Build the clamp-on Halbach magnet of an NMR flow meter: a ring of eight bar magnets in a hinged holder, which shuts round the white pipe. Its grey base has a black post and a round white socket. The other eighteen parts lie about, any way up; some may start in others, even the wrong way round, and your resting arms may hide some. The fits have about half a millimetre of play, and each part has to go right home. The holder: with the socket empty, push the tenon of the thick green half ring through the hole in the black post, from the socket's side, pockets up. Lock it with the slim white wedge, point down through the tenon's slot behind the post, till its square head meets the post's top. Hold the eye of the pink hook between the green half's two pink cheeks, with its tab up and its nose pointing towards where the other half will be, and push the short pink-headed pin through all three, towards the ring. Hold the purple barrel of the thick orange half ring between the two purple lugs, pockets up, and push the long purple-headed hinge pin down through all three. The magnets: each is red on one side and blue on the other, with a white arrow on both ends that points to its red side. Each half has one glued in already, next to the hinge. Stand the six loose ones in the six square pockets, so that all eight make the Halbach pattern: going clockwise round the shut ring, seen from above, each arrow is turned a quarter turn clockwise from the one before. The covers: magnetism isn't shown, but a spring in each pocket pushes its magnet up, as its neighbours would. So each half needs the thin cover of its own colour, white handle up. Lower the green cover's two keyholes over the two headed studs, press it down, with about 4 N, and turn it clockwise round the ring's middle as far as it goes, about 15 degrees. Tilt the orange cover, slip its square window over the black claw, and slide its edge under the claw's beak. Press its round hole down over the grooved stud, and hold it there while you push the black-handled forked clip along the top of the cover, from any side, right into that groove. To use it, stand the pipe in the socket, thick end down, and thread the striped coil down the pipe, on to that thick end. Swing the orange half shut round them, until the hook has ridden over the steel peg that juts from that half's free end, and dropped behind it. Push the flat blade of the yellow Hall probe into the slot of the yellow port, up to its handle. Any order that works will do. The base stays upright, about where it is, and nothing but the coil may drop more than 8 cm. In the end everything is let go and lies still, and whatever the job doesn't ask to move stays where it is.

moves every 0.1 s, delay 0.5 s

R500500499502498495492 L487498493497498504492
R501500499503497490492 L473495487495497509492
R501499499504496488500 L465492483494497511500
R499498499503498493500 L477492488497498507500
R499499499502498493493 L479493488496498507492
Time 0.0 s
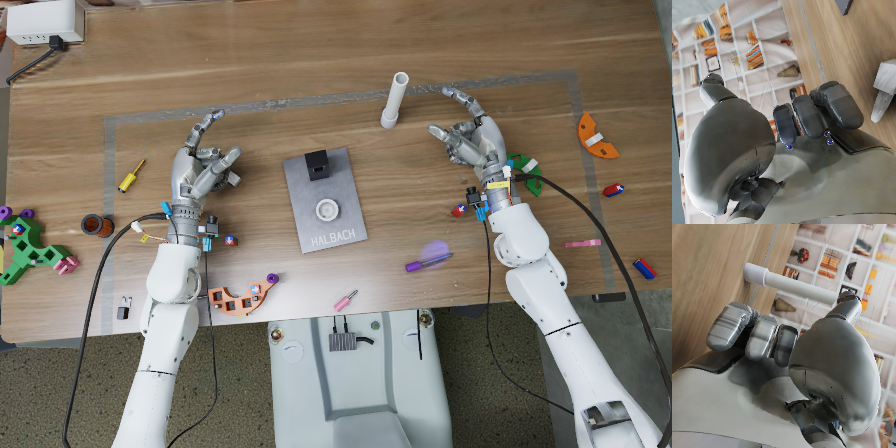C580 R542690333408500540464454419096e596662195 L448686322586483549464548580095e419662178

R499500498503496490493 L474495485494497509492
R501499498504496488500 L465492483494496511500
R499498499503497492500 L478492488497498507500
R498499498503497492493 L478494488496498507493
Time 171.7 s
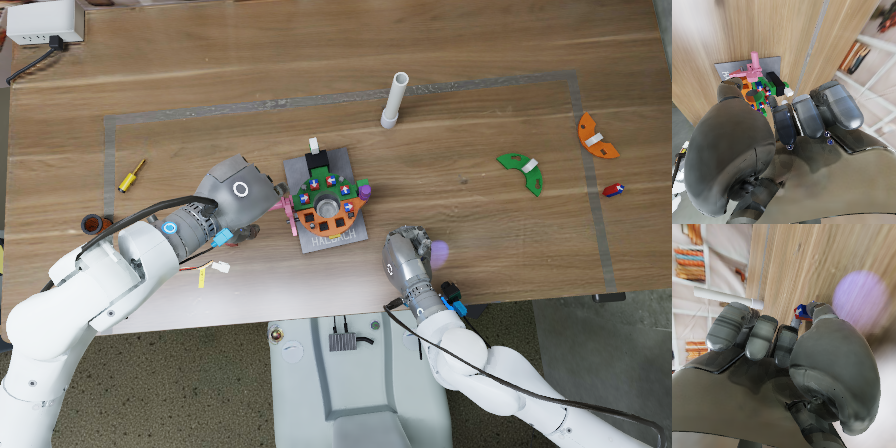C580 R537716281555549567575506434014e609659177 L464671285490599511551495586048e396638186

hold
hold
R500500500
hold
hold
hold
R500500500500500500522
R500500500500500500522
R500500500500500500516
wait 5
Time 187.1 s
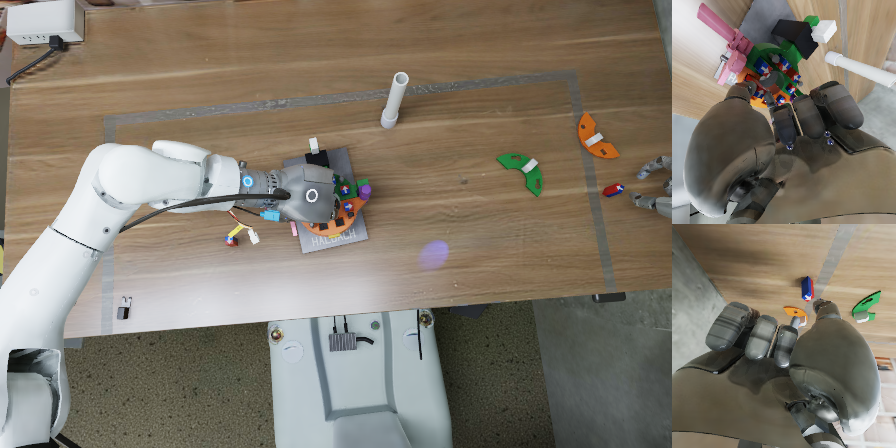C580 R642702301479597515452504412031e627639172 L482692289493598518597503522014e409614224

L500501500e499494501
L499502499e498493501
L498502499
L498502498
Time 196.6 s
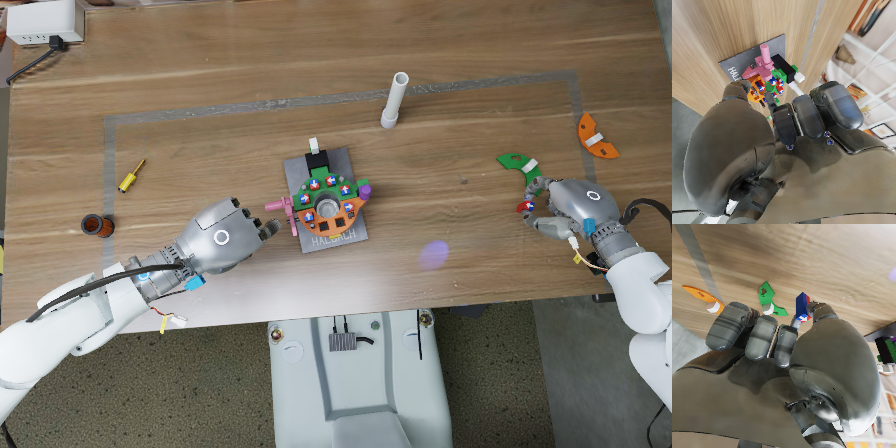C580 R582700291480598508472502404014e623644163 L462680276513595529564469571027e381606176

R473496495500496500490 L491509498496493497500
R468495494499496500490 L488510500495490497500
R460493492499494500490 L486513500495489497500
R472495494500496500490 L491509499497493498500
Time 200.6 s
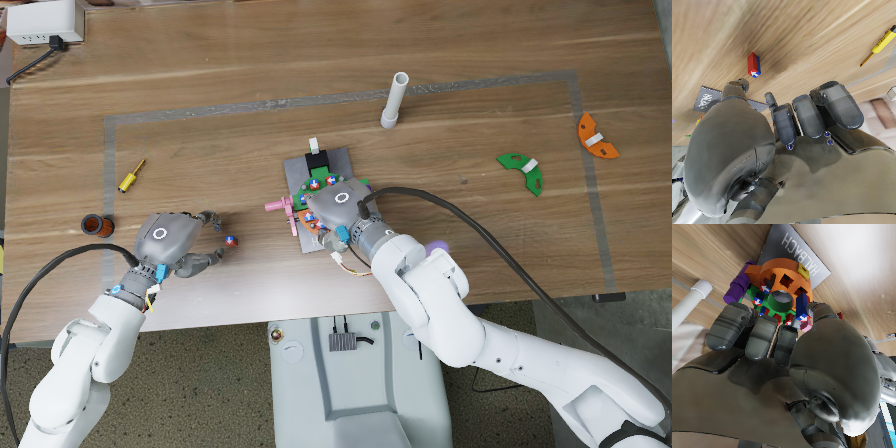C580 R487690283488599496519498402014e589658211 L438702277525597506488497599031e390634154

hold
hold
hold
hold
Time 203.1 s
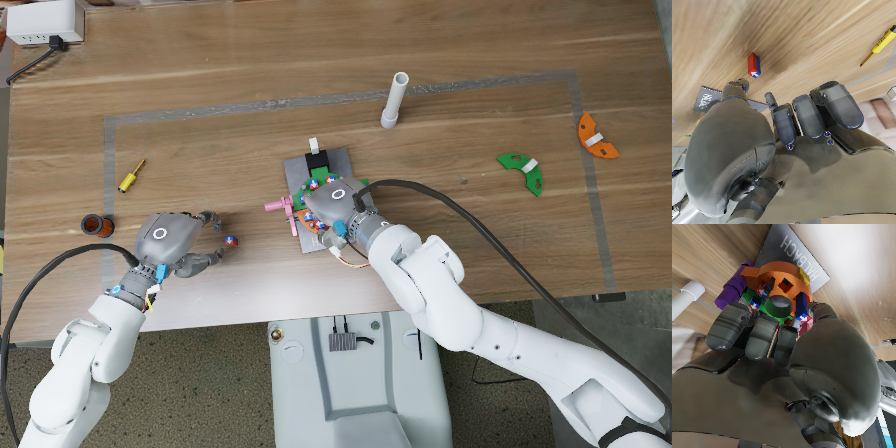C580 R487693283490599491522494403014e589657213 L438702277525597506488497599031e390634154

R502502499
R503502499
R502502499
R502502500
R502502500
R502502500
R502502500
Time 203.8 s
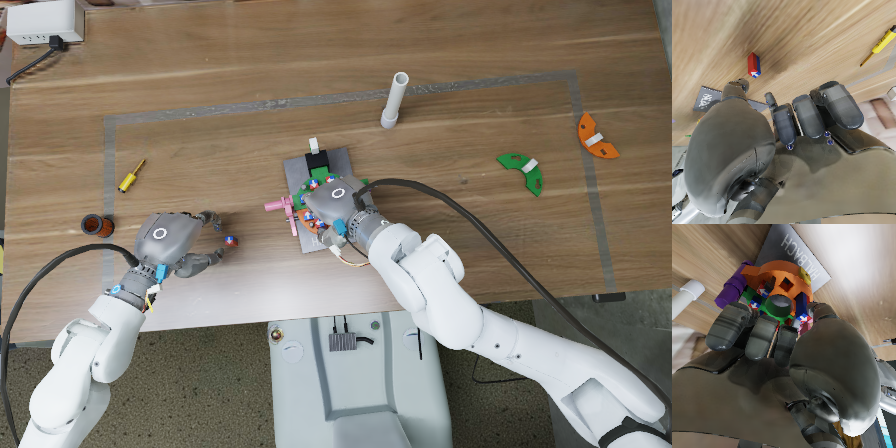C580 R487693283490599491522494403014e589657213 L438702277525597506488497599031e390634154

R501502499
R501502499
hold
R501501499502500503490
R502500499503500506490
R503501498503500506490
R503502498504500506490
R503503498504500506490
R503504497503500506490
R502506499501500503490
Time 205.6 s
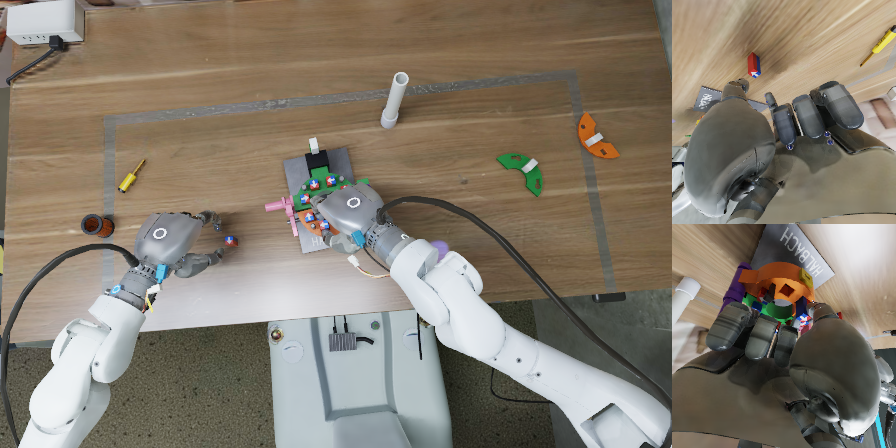C580 R489695283477597500523505403014e596660202 L438702277525597506488497599031e390634154

R500502499
hold
hold
hold
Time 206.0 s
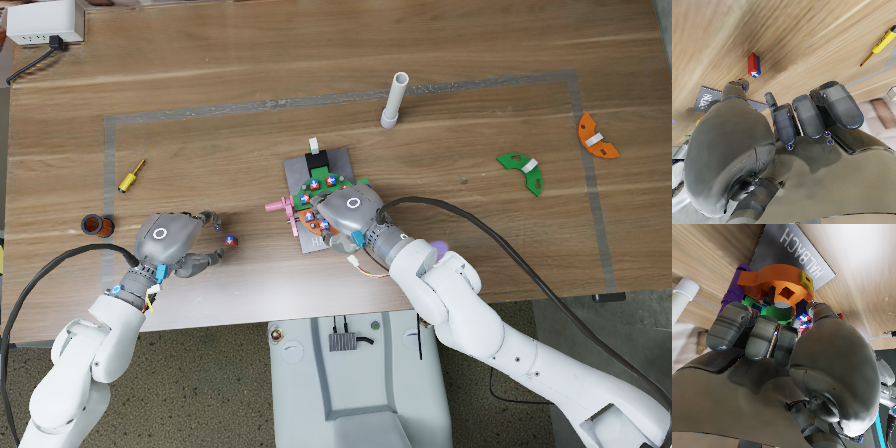C580 R488697283476597500523506403014e596660202 L438702277525597506488497599031e390634154

R500500500500500500515
R500499500500500500515
R500499500500500500512
R499498501
R499497501
R499497501
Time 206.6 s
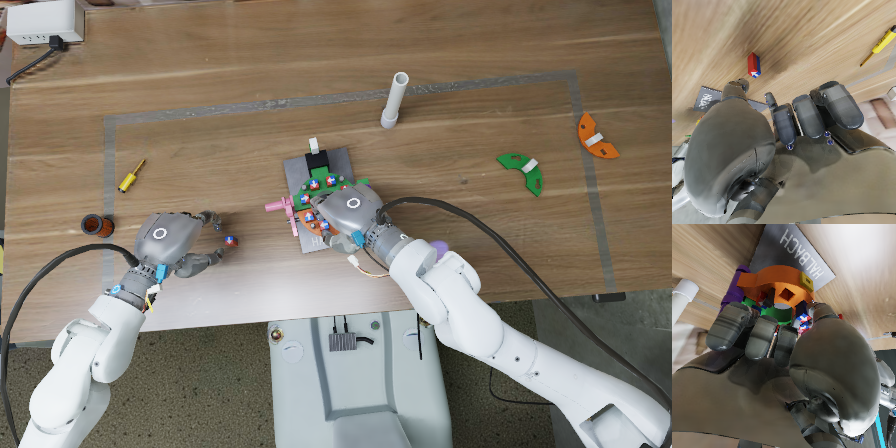C580 R489697283476597500523505403014e596660202 L438702277525597506488497599031e390634154

R499498500
R499498500
R499498500
hold
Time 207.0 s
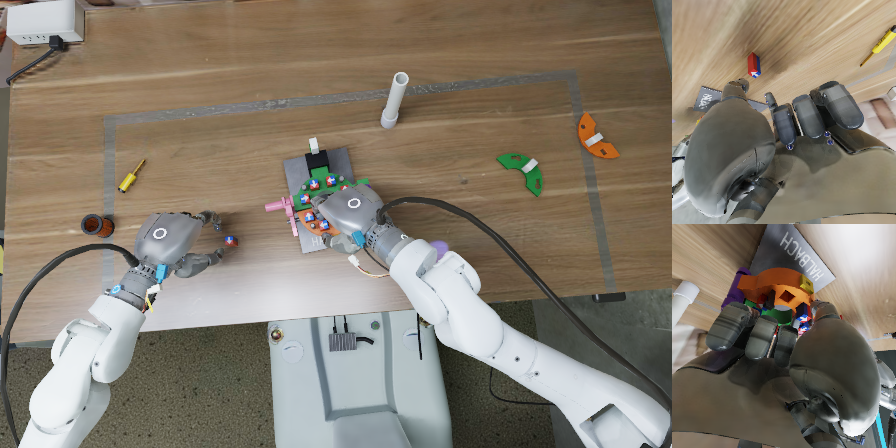C580 R489698283477597500523505403023e596660202 L438702277525597506488497599031e390635154

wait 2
L502511501
L503519502
L503520501
L503516501
L503513501
L503512501
L502509501
L501507501
L501507501
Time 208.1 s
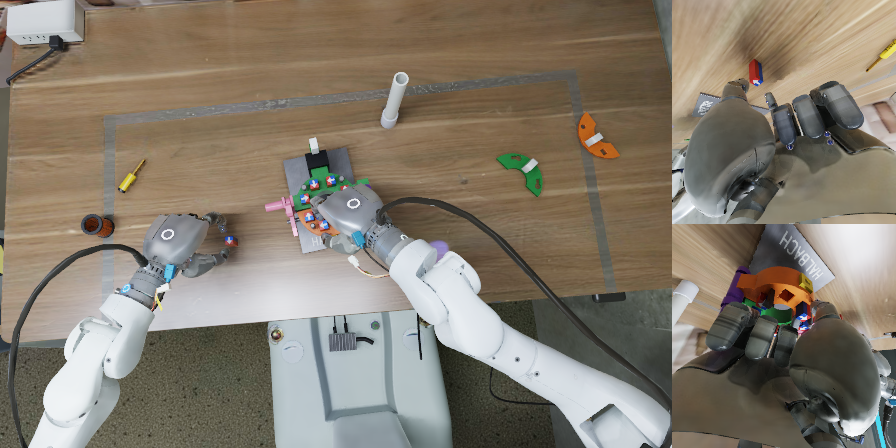C580 R489698283477597500523505403023e596660202 L439708278525597506488497599031e392637155

L501508501
L501508501
L501505501
L500502501500499500467
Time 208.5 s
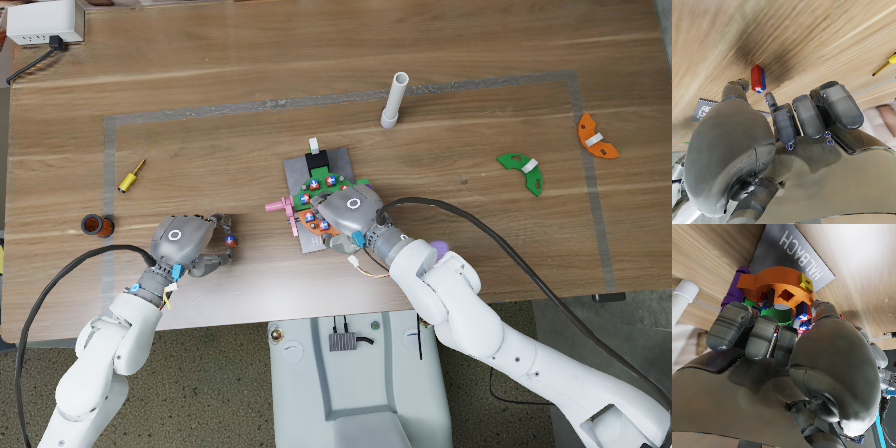C580 R489698283477597500523505403023e596660202 L441712278525597506488497599031e393639156

L499500501500499500467
L500500500500500500489
L501499500500500500489
L500499500500500500489
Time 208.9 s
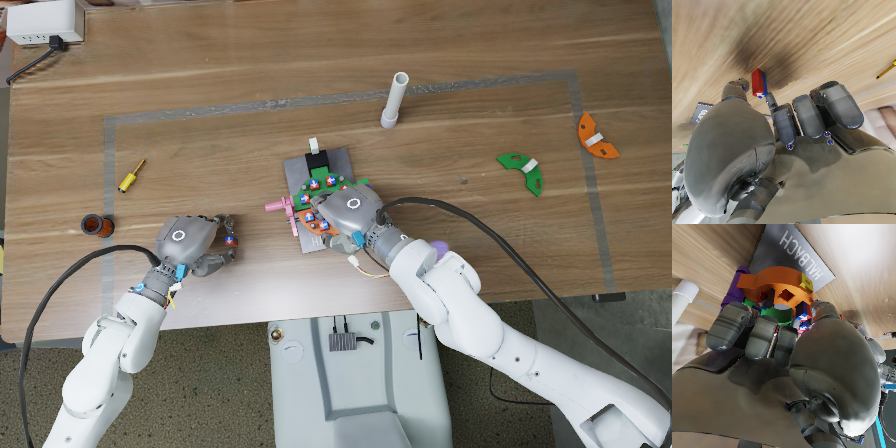C580 R489698283477597500523505403023e596660202 L441715278525597506488497599031e393640156

hold
hold
hold
hold
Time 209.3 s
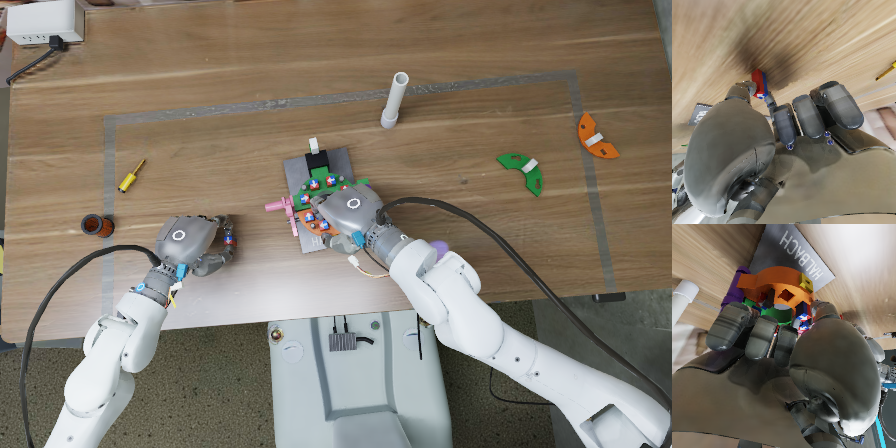C580 R489698283477597500523505403023e597659202 L441715278525597506487497599014e393640156

R504484501 L503486501
R508468501 L506472502
R514455513501504502500 L519458508500498500490
R518452522501508503500 L530453512499496500490
R523463523500510503500 L535456513500496498490
R525474520500509502500 L533462511501497498490
R526482517500509502500 L528469508500497499490
R517489511500506501500 L520479506
R521498507500507500506 L521479507500499499490
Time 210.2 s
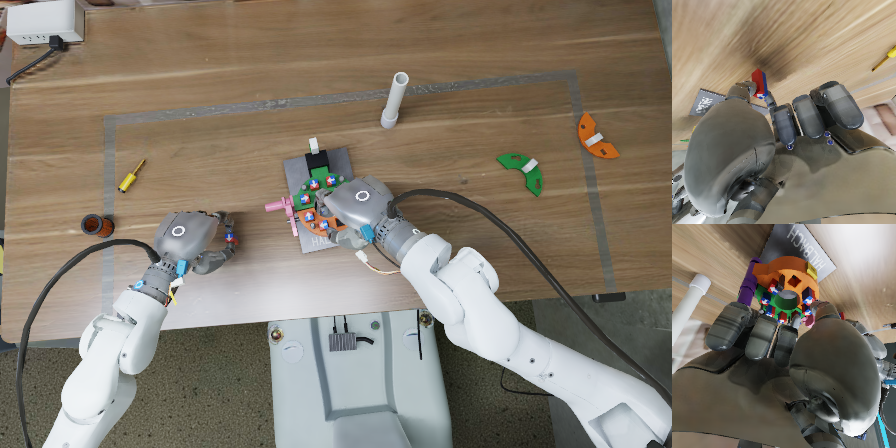C580 R494684287476597500518505402023e598658204 L446703280524597504483500599014e393640158

R529504507499509500506 L523477507499498499490
R536506509499511500500 L530470508500498499490
R524504506500507500500 L522479506
R524506505500506499500 L526483505499499499490
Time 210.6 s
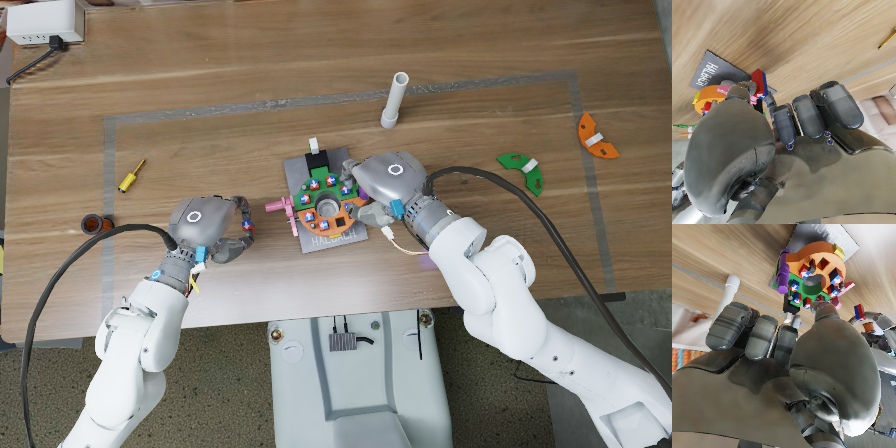C580 R502675293473596504507506400023e600656205 L456692283525597505479500598014e395643163

R530509505500508499500 L529484505498498500490
R537512507499511499500 L538478505499499500490
R523508503499507500500 L528485503
R522508503500506500505 L529497500499501500490
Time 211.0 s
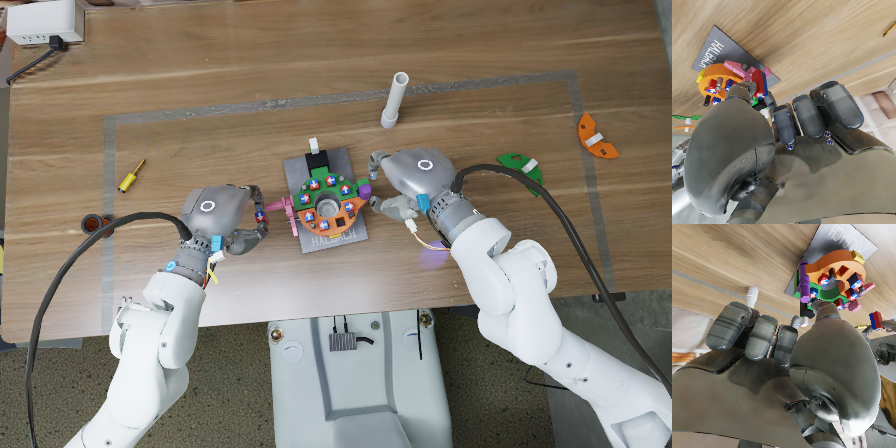C580 R514677296474596507495505400028e604655202 L465682285525597505476501597014e399647172

R529511504500508499505 L531506499499500502490
R536515505499510499500 L541509497498501502490
R524510503499507499500 L529508497498502501490
R525510503499507499500 L526512496498502502490
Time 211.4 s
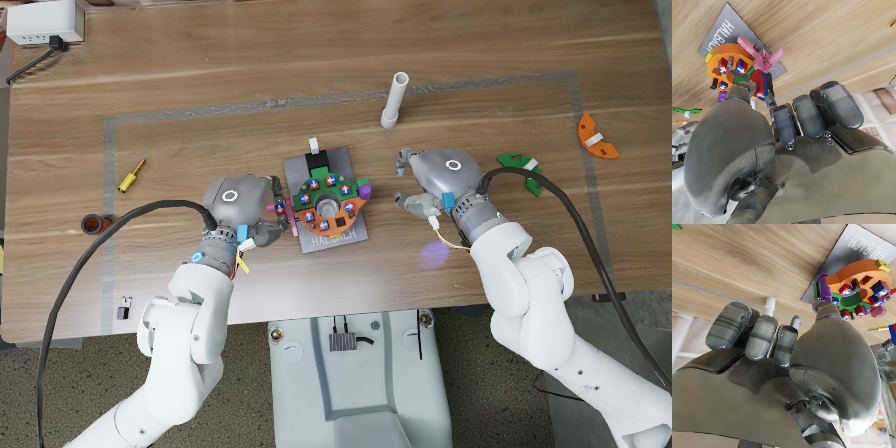C580 R524680298476597509485505401028e607655198 L473677287524597504473503596014e403649181

R530512504499508499500 L525516498498501503490e515503516
R537515505499510499500 L534520494497502502490e519504518
R524511503500507499500 L521514496
R524511503500506499505 L512514498
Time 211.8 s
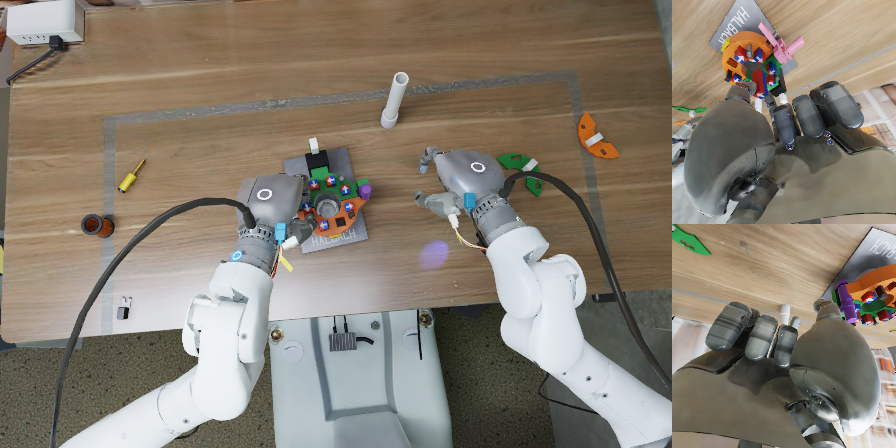C580 R535684300478597511474505404032e609655193 L486679286522598502474504596014e411652190

R529512504499508499505e506497493 L505517500500500501490
R537515505499510499500 L505521500
R524510503499507500500 L504515498
R524511502499507500500 L502507499
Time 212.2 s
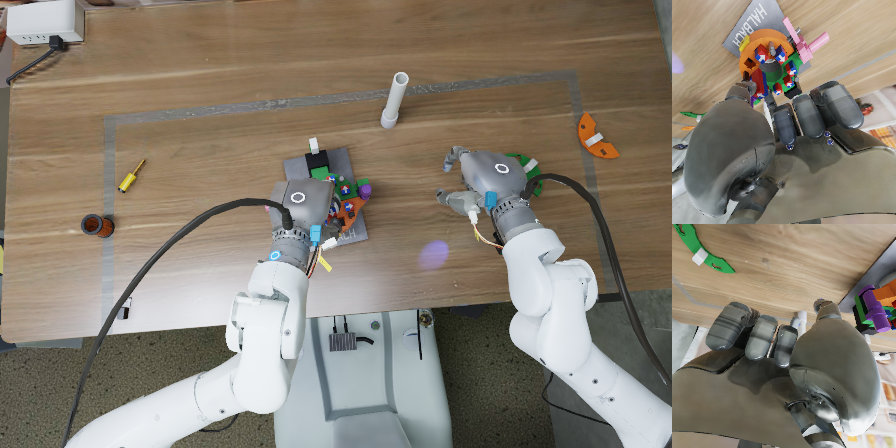C580 R545687301480597513465505407032e611655189 L494684285519598500474505597014e416654195

R529512504499508500500
R537515505499510499500
R525510504499506499500
R524510504500506500505
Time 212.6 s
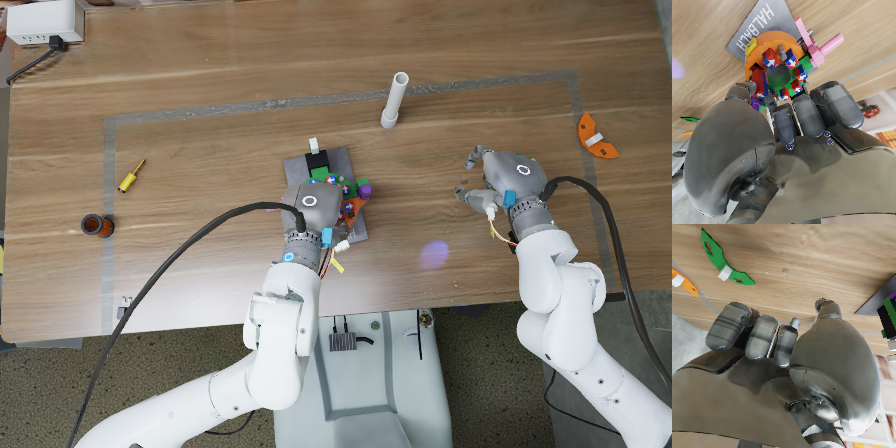C580 R557692303483597515454506411036e612655186 L497690285518598500475505597014e418656194

R529512506500508500505
R537516506499509500500
R524510503499506500500
R525509505500506500500 Le497497504
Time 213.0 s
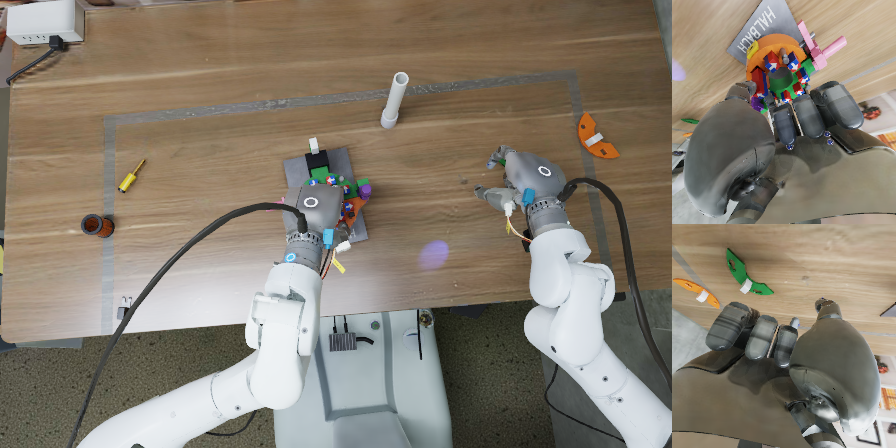C580 R567695304485598516446505416036e612655184 L497690285518598500474505597014e418656194

R529511508500506501500 Le497496504
R535513509500507502500
R526508506500505501500
R520507506500504501500
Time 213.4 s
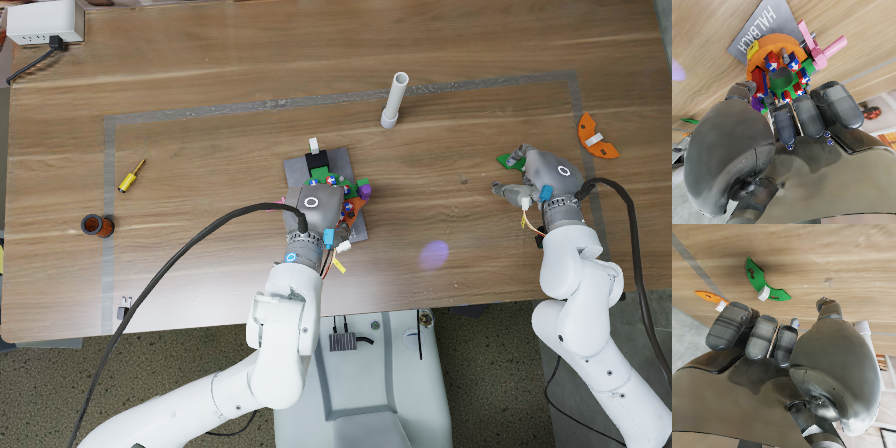C580 R578699307487598517438505422039e611656182 L497690285518598500475505597014e418656194

R517507506500503502500
R518506506500503502500
R516504506500503501500
R512504504
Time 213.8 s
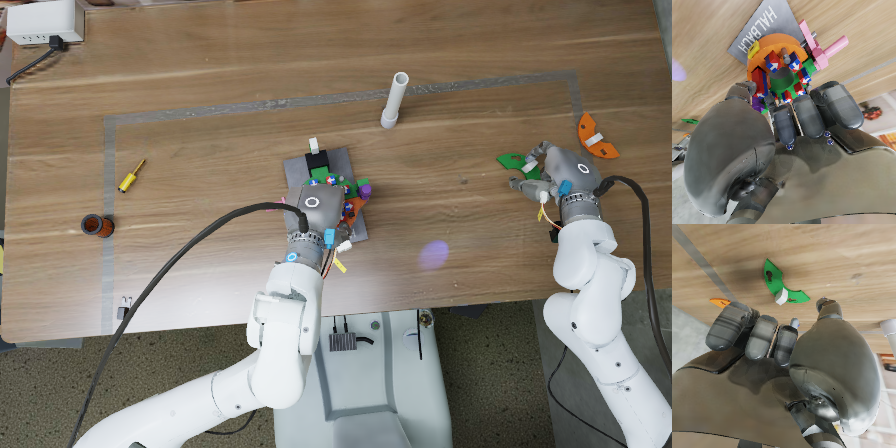C580 R589703310487597519432505427039e611656181 L497691285518598500475505597014e418655195

R509503503500502501500
R509503503
R508503503
R508503503500501501500
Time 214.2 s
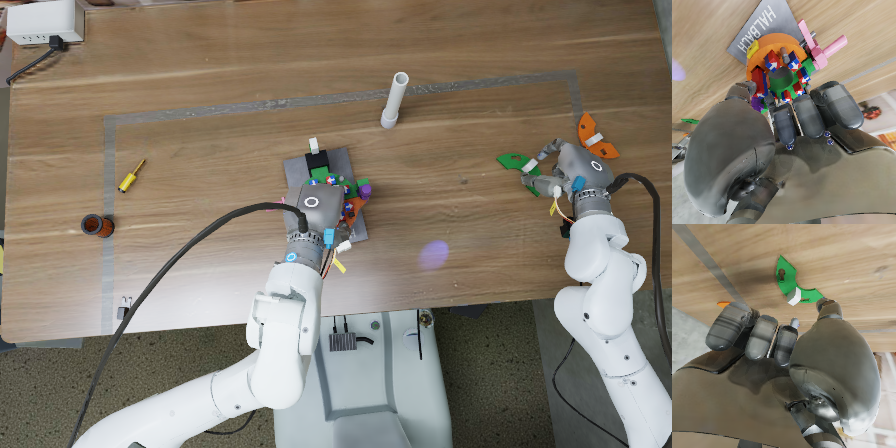C580 R595705312486597519429504429039e610657181 L497690285518598500475505597014e418655195

R508502503
R505501502
R502501501
hold
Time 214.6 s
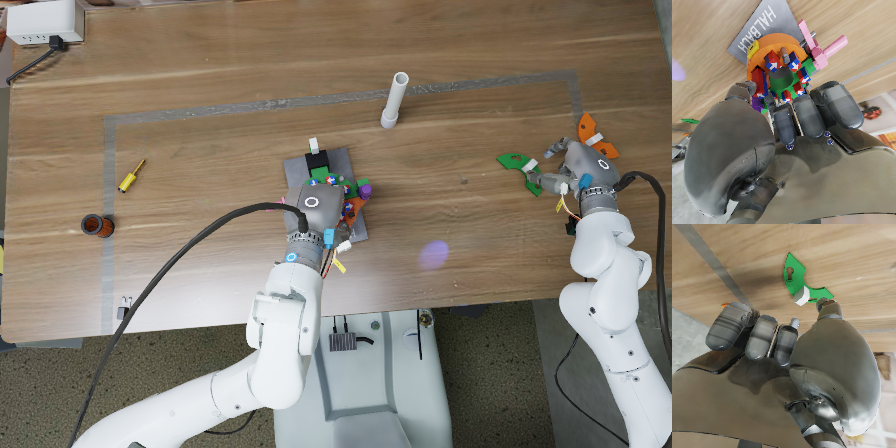C580 R598706313485597519428503430039e610657182 L497690285518598500475505597014e418655195

hold
hold
hold
L500503500500499501490
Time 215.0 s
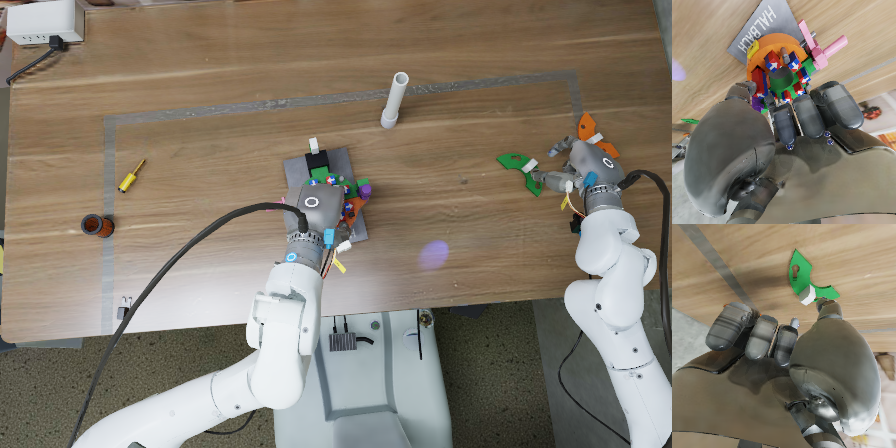C580 R600706314485597520428503431039e610657182 L497690285518598500475505597014e418655195

L501505500501498502490
L501506499
L502506498
L501505499
L502504499
L503504499
L503503499
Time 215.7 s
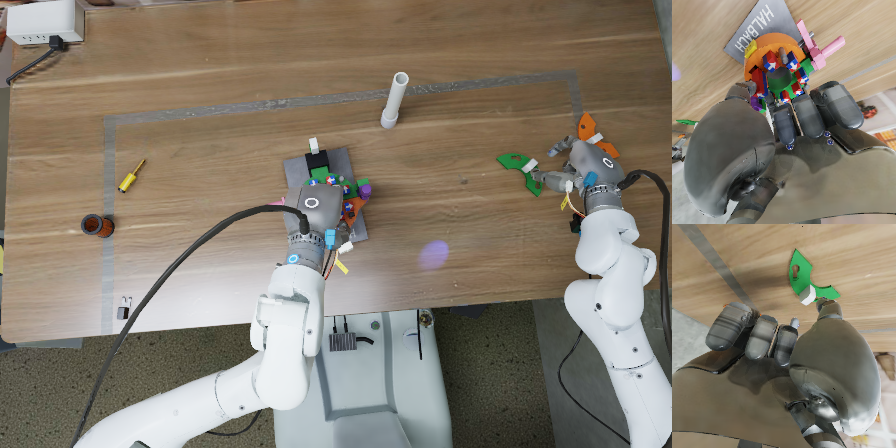C580 R600707314485597520428503431039e610657182 L497691285516599501473503596014e419655195

L503502500
L503502500
L501502501
L499501501
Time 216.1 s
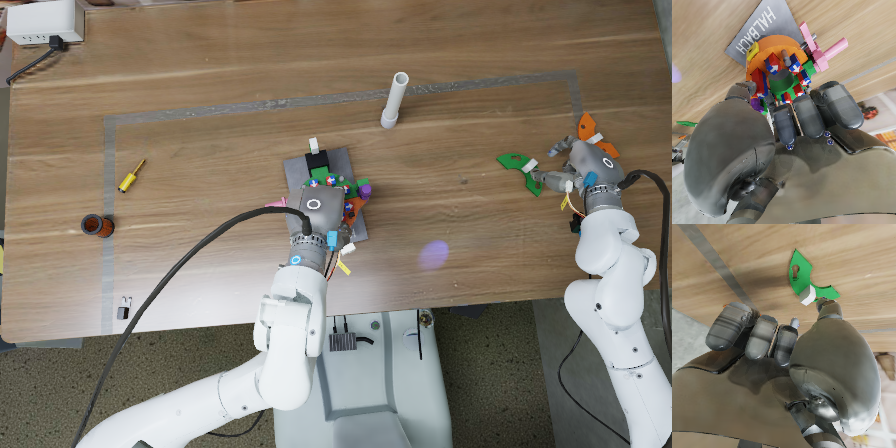C580 R600707314485597520428503431039e610657182 L497692285516599501473503596014e419656195

L499501501
L498501502
L499501502
L499501502
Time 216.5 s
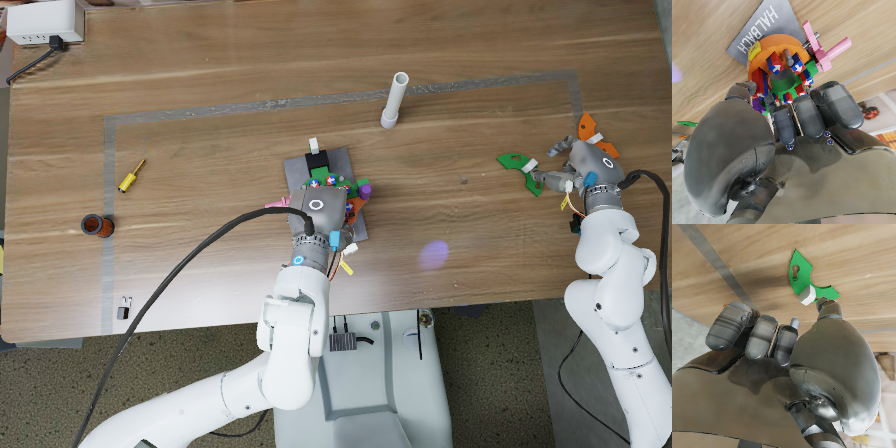C580 R600707314485597520428503431039e610657182 L498693285516599501473503596014e420656195

L499502500
L499502499
L499502499
L499503498
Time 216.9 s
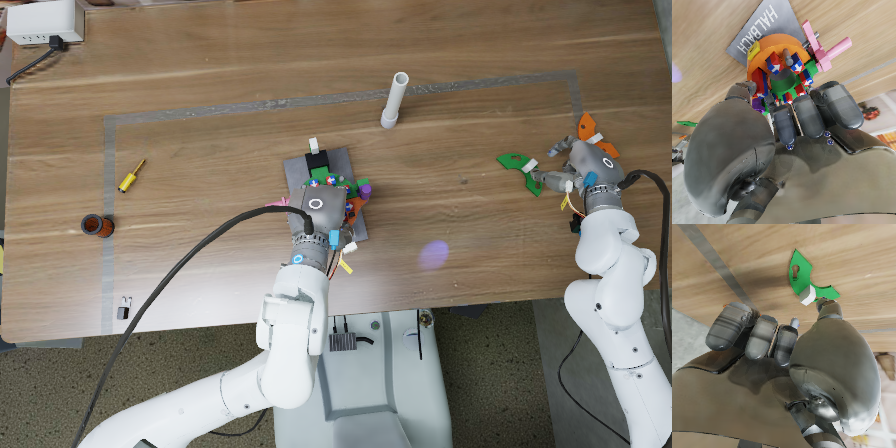C580 R600707314485597520428503431039e610657182 L498693285516599501473503596014e420656195

L499503498
L499502498
L499502499
L500502499
L500502499
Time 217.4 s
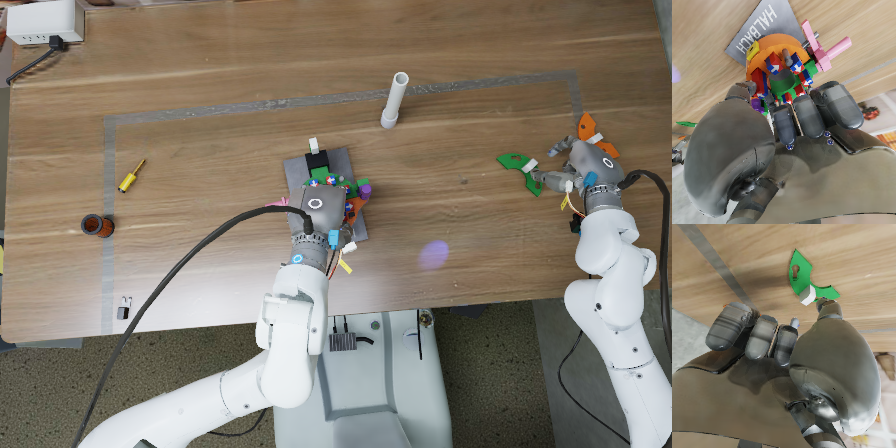C580 R600707314485597520428503431039e610657182 L498693286516599501473503596014e420656195

L500502499
L500502499
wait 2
L499501499502500499490
L499500498505501497490
L499500497507501496490
L498500497507500496490
L499501497506500496490
L499501498506500496490
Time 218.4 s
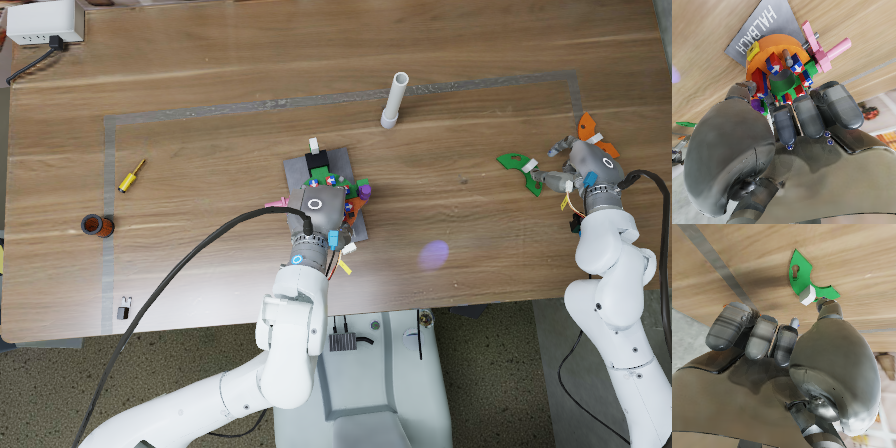C580 R600707314485597520428503431039e610657182 L497694285517599502473502596014e419657193

L499503499504500498490
L500504500
L500504501
L500504501
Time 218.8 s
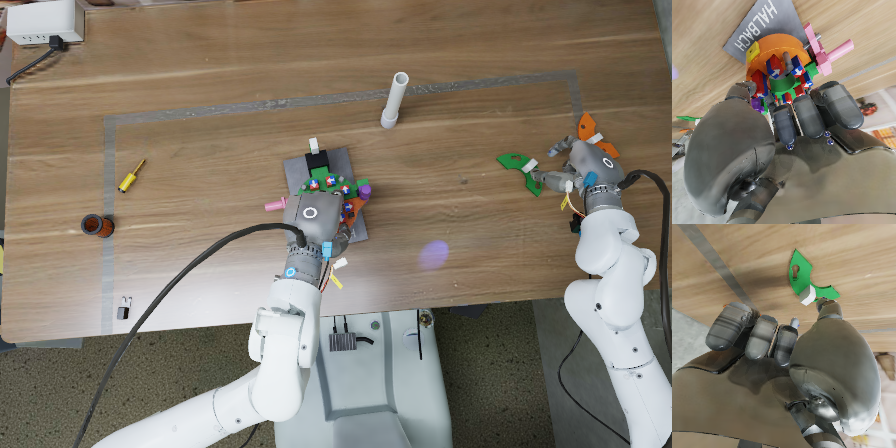C580 R600707314485597520428503431039e610657182 L497694285522597511473495596014e417658187

L500504501
L500504501
L500504501
L500504501
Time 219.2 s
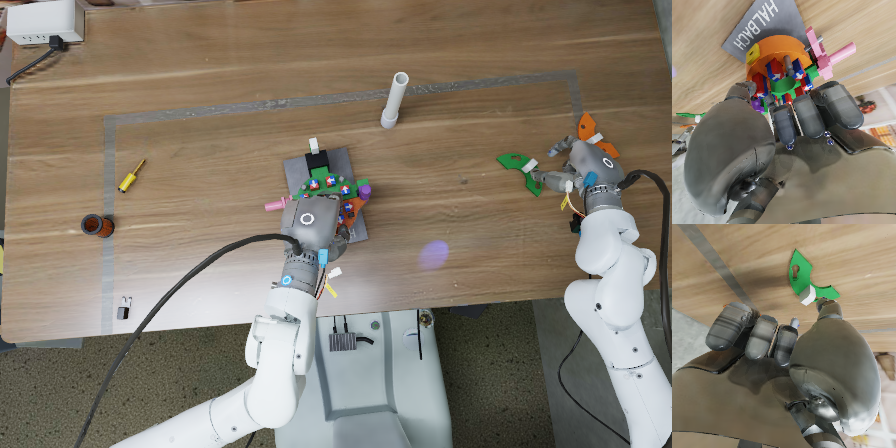C580 R600707314485597520428503431039e610657182 L497695285523596514473493596014e416659183

L500502501
hold
hold
hold
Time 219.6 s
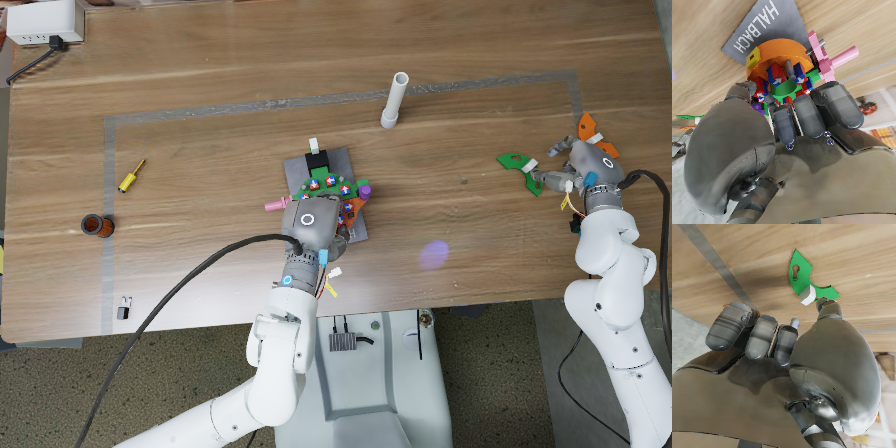C580 R600707314485597520428503431039e610657182 L497697285523596514473493596014e416659182

hold
hold
L500499500500500500515
L499498499500500500515
L499498500500500500512
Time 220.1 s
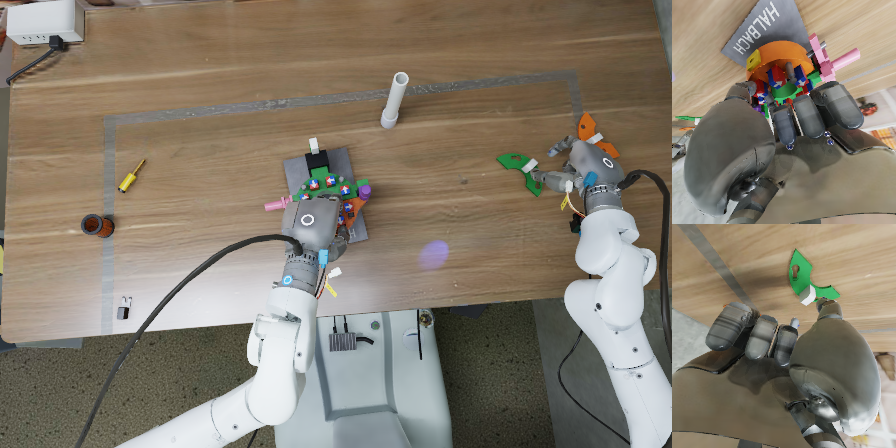C580 R600707314485597520428503431039e610657182 L497698285524596514473493596014e417660182

hold
hold
hold
R499510502500501501500
R498518504
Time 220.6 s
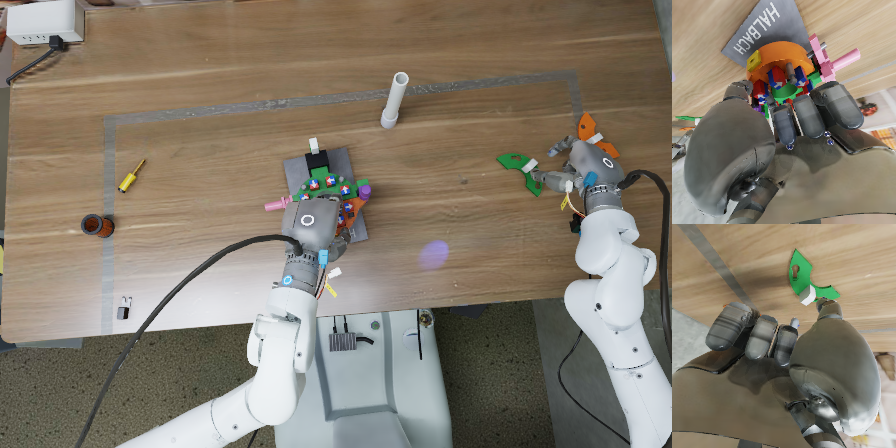C580 R600707314485597520428503431039e610657182 L497698284524596514473493596023e416660182

R497520503
R497516502
R498513502
R498512501
R498510501500500501500
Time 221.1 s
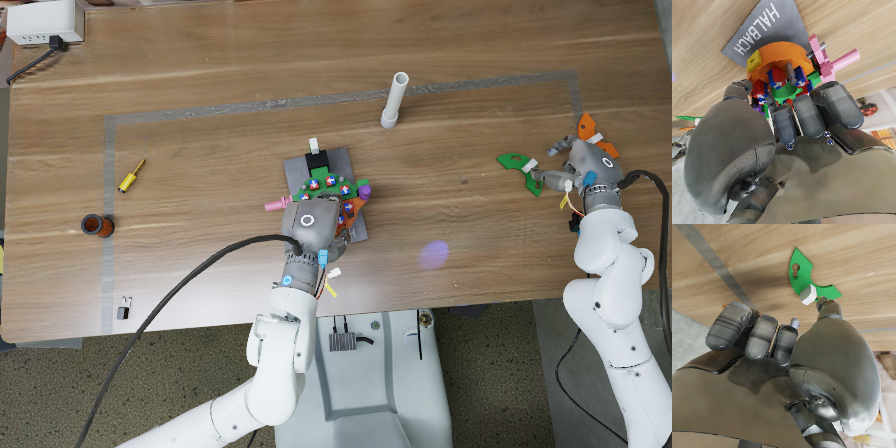C580 R600708315484597520427503432039e609658182 L497698284524596514473493596023e416659182

R497508501
R498508501
R498507502
R498508501
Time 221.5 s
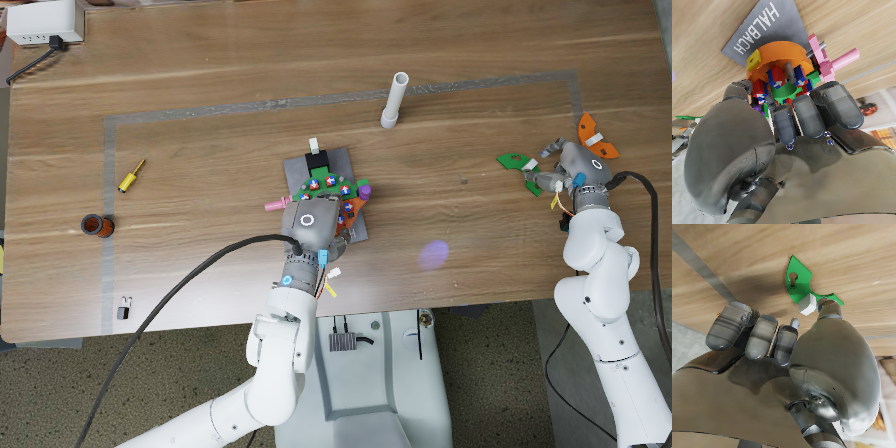C580 R599714316484597520427502432039e607659183 L497698284524596514473493596023e416659182

R498505501
R499503500500500500469
R499501500500500500469
R499501499500500500489
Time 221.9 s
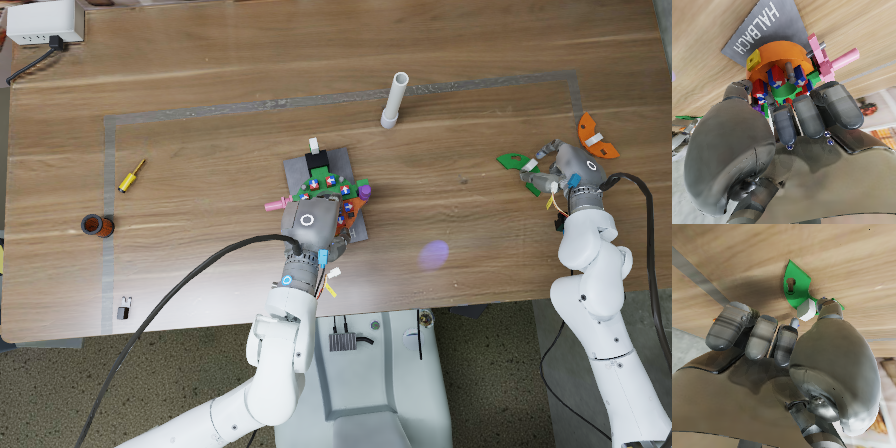C580 R599718316483596520427502432040e605660183 L497698285524596514473493596023e416659182

R499501499500499500490
R499501499500499500490
R499501499
hold
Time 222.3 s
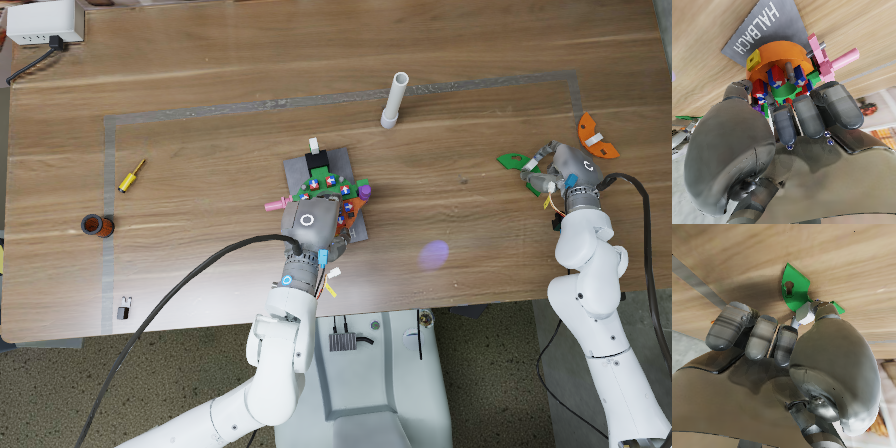C580 R598719317483596521427502432024e605660184 L497698285524596514473493596023e416659182

hold
hold
R496487500500499501490 L496485497
R491473500501498501490 L492469495
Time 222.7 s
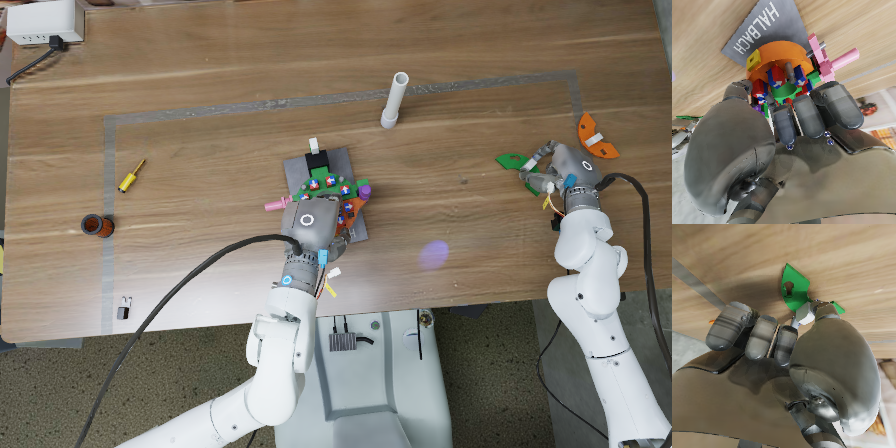C580 R598719317483596521427502431024e605660184 L497698285524596514473493596023e416659182

R480468503503494503490 L483468494503498496500
R472472504505491505490 L476477492504497493500
R468478503504490506490 L469487488503496493500
R481485502503493503490 L478490492503497495500
R480485502503493503490 L477491492503496495505
R473484502503491504490 L473492489503496493505
